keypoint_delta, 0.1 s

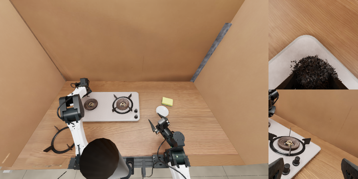R 140 625 289, -53 -1 85, 82 -27 51, 71. L -465 759 596, -49 75 43, 68 3 73, 43. Camera 834, 1 76 65, 100 -1 0

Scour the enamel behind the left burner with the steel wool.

R500500500496501498503499502 L489522516503501499507503508
